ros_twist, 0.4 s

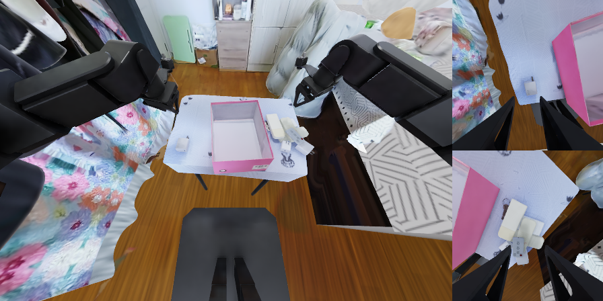R 610 -259 154, 16 10 -98, 54 -84 0, 56. L 549 209 171, 21 -6 -98, -26 -96 0, 42. Base. Camera 220 24 472, 49 0 -87, 0 -100 0

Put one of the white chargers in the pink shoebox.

right_twist: {linear: {x: 0.000, y: 0.000, z: 0.000}, angular: {x: 0.00, y: 0.00, z: 0.00}}
right_gripper: {position: 0.056}
left_twist: {linear: {x: -0.006, y: 0.005, z: -0.016}, angular: {x: 0.01, y: 0.03, z: 0.06}}
left_gripper: {position: 0.066}
cmd_vel: {linear: {x: 0.000, y: 0.000}, angular: {z: 0.000}}
